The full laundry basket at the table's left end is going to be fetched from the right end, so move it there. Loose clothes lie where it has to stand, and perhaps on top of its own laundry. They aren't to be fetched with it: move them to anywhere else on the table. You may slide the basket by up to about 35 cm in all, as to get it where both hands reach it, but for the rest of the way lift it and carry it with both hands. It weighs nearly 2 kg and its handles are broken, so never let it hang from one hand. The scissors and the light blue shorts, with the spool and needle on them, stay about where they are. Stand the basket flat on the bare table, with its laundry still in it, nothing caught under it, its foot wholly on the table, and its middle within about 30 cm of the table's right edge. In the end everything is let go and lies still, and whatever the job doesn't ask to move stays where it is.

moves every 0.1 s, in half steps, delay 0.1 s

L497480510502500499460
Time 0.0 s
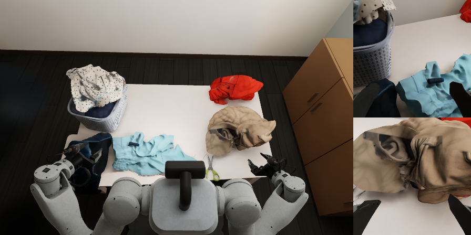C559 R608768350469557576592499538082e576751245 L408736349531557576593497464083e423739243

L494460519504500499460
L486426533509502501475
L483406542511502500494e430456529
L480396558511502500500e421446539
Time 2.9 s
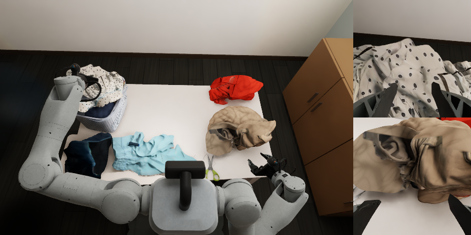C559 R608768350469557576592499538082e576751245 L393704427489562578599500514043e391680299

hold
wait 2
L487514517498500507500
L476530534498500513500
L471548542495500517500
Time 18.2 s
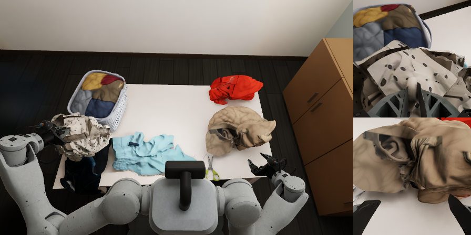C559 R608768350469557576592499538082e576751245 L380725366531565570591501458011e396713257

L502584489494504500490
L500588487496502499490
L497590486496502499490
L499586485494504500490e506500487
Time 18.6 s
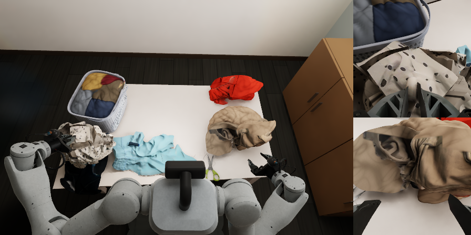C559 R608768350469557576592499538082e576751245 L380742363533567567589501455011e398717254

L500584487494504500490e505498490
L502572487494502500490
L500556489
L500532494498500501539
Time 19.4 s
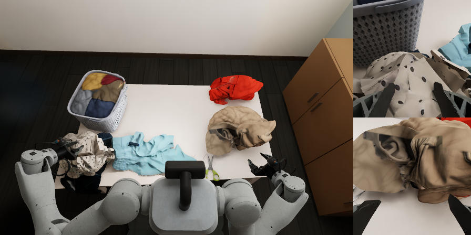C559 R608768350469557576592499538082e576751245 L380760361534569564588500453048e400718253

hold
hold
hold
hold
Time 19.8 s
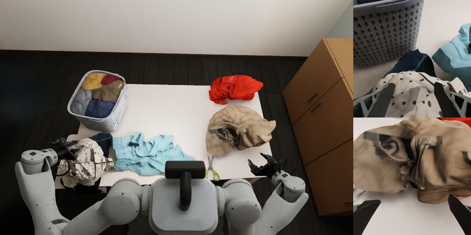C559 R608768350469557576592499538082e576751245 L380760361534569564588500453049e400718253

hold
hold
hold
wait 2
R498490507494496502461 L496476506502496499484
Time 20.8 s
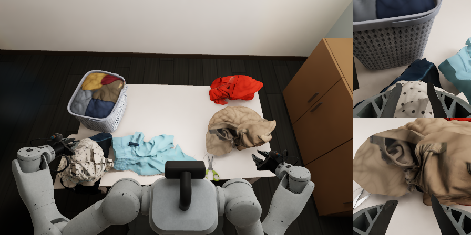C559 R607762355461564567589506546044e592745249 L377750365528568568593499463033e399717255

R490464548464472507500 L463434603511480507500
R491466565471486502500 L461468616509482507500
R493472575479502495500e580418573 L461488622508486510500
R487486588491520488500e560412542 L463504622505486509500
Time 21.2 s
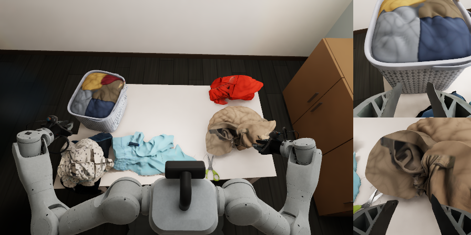C559 R605754366452575546582520554043e617729263 L368740386513564576597505478033e394714267

R487506594497534480500 L463506622507488508500
R481520596496538478500 L476510611505492507500
R487520564494528483500e535410538 L471504568501492508500
R485526576493532481500e529418564 L460498542499492509500
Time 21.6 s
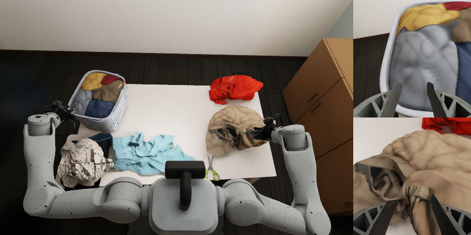C559 R604752383467578553591513538043e626713270 L362743409505561579599510487033e389700284

R489524551495522485500e518446549 L470500553503492508500
R489518553497520486500e514442557 L469526573496490512500
R488512562500522487500 L475548583493490511500
R494510549500518487500 L479546567493492509500
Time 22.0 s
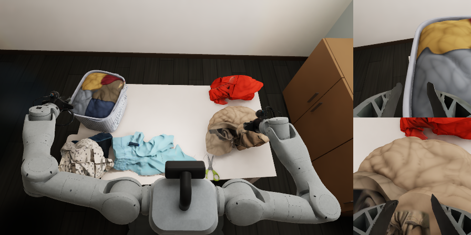C559 R601756395483581556598505521043e630700280 L355740423496556583599514495033e392679300

R499510532498512490500 L488540545494496506500
R501508515499506496500 L494522519
R503506503 L501514504
R502504499 L502506499
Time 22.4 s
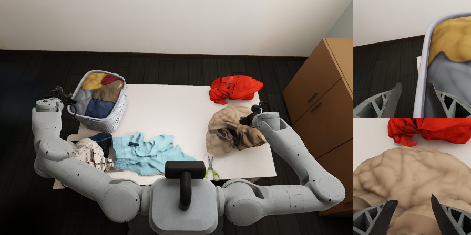C559 R600756401492582557599500514043e630689289 L352745431491558581598518498033e397680314

L502504499
L503504501
hold
hold
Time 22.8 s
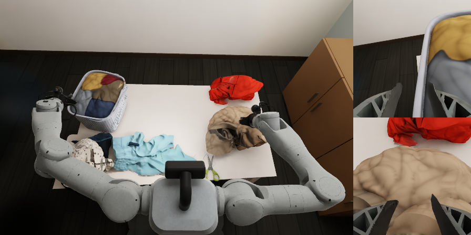C559 R600757401492582557599500514043e630688290 L352745431491558581598518498033e397680314

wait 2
R495514510
R491528522
R486544531
R484554538
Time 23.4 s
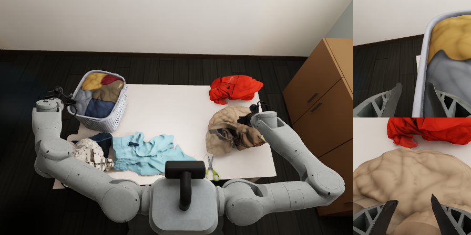C559 R599760405492581558599501514043e629685294 L352745431491558581598518498033e397680314

R489552527
R493544515
R496532512
R495528510
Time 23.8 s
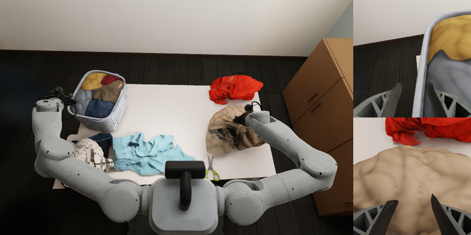C559 R597770411492582557599500514043e625679306 L352745431491558581598518498033e397680314

R496526508
R496528501
R498524494498500501460
R500522487496500499460
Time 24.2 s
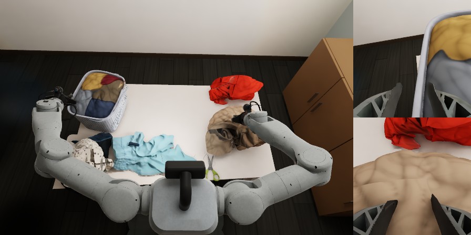C559 R596772414492580559599500514036e624679309 L352745431491558581598518498033e397680314

R502518487493500498471
R504516488495500498485
R503516486496500499485
R503516486496500499485
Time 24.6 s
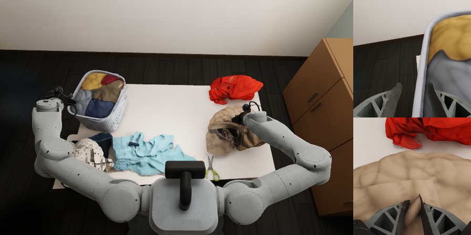C559 R596773414492580559599500514015e623679310 L352745431491558581598518498033e397680314

R503516486
R503516486
R503516486
R503516486
R502492489
R498468490497498499490
R491434499501496502490
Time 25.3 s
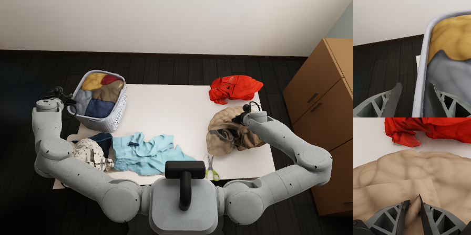C559 R596772413492582557599500514015e624679309 L352745431491558581598518498033e397680314

R488410507503494501490
R484398514505494502490
R481392519510494503490
R483392517509492501490
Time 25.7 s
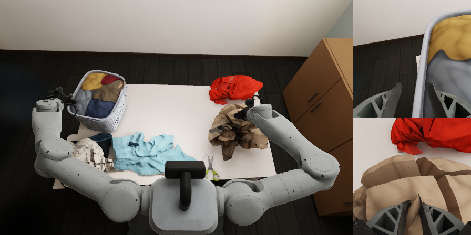C559 R595757412491582557599500517013e625677304 L352745431491558581598518498033e397680314

R482390515507492502490
R481388518508494504490
R482390521510494503490
R475394526509494501490
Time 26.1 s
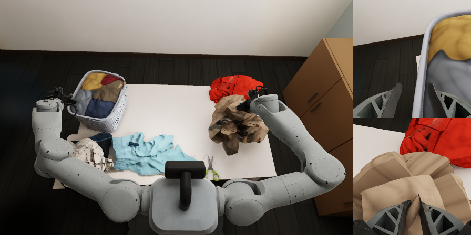C559 R591736414486580558598501522013e625673302 L352745431491558581598518498033e397680314

R468396529509494501490
R450404537509490501490
R437414544509488501490e463436533
R418436551509486501490e452436545
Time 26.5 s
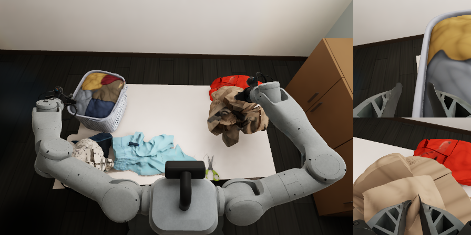C559 R583721419483579559596501527013e621666305 L352745431491558581598518498033e397680314

R410452558510486503490
R402474559508486504490
R396482561510486503490
R395488561508484504490
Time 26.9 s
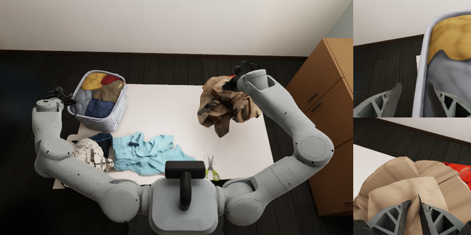C559 R565715430476576561593500536013e611657317 L352745431491558581598518498033e397680314

R395488561508484504490
R397486563508486504490
R396486561508486504490
R397492563508486505490
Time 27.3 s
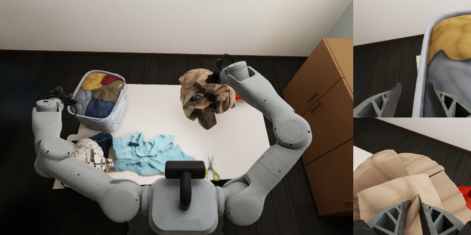C559 R541715443467573560588500548013e596657332 L352745431491558581598518498033e397680314

R399500562508486505490
R411518555508486505490
R420532548508486505490
R443546537508490504490
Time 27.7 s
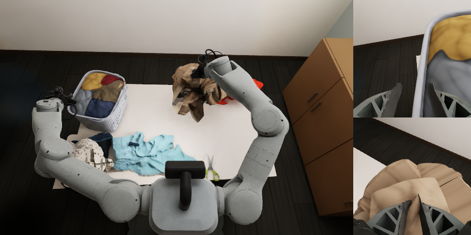C559 R525719453460570560583500555013e584661341 L352745431491558581598518498033e397680314

R455552529506494504490
R471558521504496505490
R476562515506496504490
R488566513505498502490
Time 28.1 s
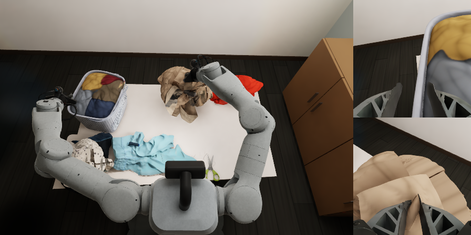C559 R516732458456567560580500559013e578670347 L352745431491558581598518498033e397680314

R495568510503498503490
R499568509
R498572507505498502490
R494574506
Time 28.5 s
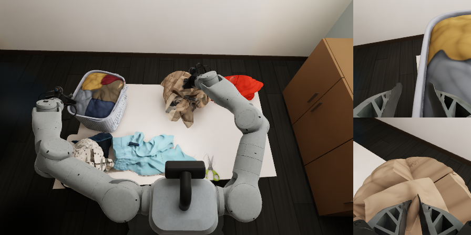C559 R515747459454565561580500561012e576678350 L352745431491558581598518498033e397680314

R497580503503498501490
R499580503
R506596498497498499490
R512610487494498496490
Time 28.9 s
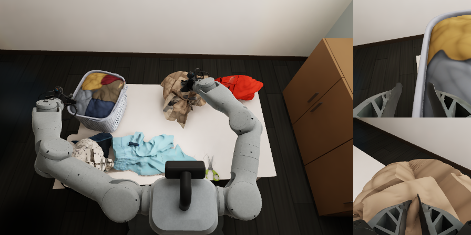C559 R510754464448555565578500563012e572686352 L352745431491558581598518498033e397680314

R523622477488500491490e468536505
R533620467484500486538e474522505
R500500500500500500538
R500500500500500500530
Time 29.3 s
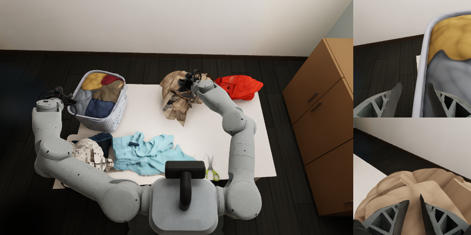C559 R507754466444550567577501564037e567688353 L352745431491558581598518498033e397680314

R509516495497500497511
R508516493
R508514493
R508516493
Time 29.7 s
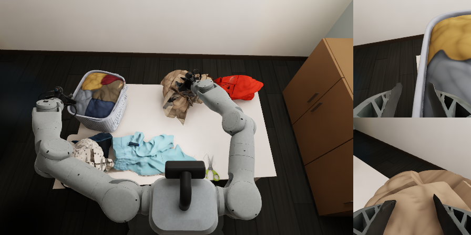C559 R507754466444550567577501564048e567688353 L352745431491558581598518498033e397680314

R506516494
R506516494
R502498482494508494500 L500516513
R498480471490516491500 L501534527
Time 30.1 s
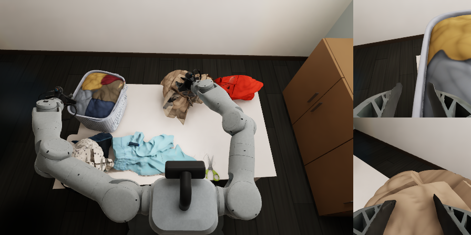C559 R508754465447551568579500561048e567684353 L352746433491557582598517498033e398682316

R473458454486526490493 L504548528
R451438445486536490493 L504554524
R409454437488536502495 L503548514
R387478434491536512500 L503544508
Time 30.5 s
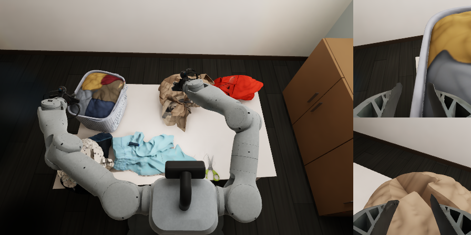C559 R503746458467560573591501541042e566674351 L353753438491557582598517498033e401687323

R380504437490534512500e418500502 L499536504
R377510442490534512500e403514501 L501534502
R394510453493532511500 L502524499498500501467
R404508458493528511500 L505518496497500499467e509500512
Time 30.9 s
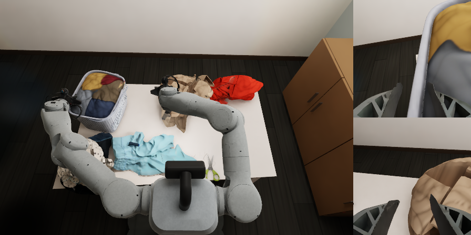C559 R478747445484563576599511511041e548674350 L353759439491557582598518498018e403692326

R432506471495520508500 L501508497497500499482e508494510
R450502480498514507500 L497506497497500503487
R481500494499508504500 L497506497499498503487
R490500495 L499506496498498501487
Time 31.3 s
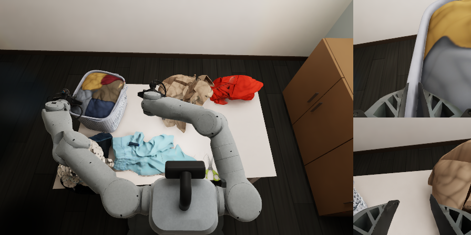C559 R468748440490565576599515500041e537679349 L353759439492557582599517498014e404692328

L499506496
L499508496
R496498499 L499508496
R496498499 L499506496
L499506496
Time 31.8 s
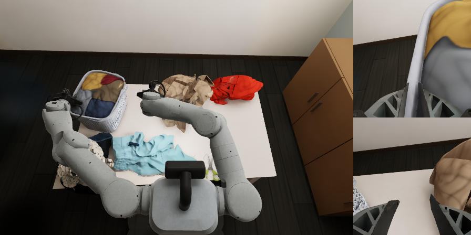C559 R468748440490565576599516500041e537679349 L353759439491557582599517499014e404691327

L499506496
L499506496
L499506496
L521506493
L541506490497500499490
L570504488498504494490
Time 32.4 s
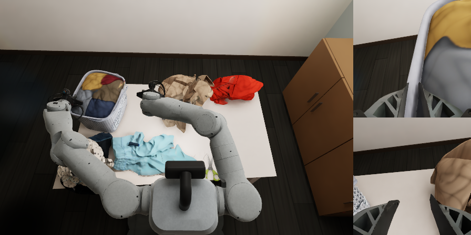C559 R468748440490565576599516500041e537679349 L355759438489557581598519501014e403688325

L591504488499506492490
L605504490498506490490
L604504488498506490489
L602506487498506490490
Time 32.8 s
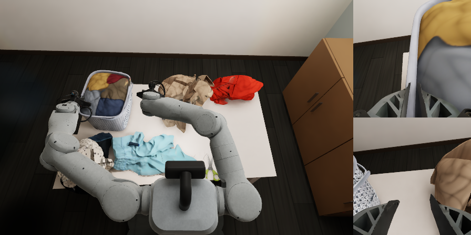C559 R468748440490565576599516500041e537679349 L368759436490557582599516500010e400680320

L599504486498506490491
L601504485497506492492
L601504485497506492492
L599504486497506492492
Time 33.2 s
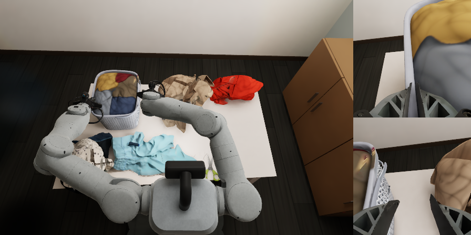C559 R468748440490565576599516500041e537679349 L384759434493557582599512500009e398676315

L598504484499506492492
L584504487499506492492e493504486
L568504488498506494492e492506490
L540504492499504496492
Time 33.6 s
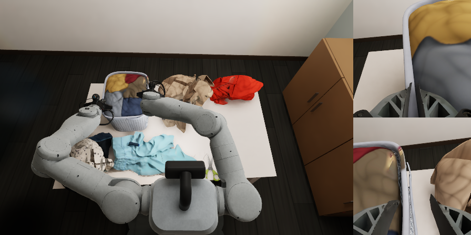C559 R468748440490565576599516500041e537679349 L399759431496558581600509499009e397675313

L524504496499504496492
L518504498
L518504496
L518504496
L518504498
L516504498
L516504498
R496506518504496501492 L516504498
R492514537507492502492 L516504498
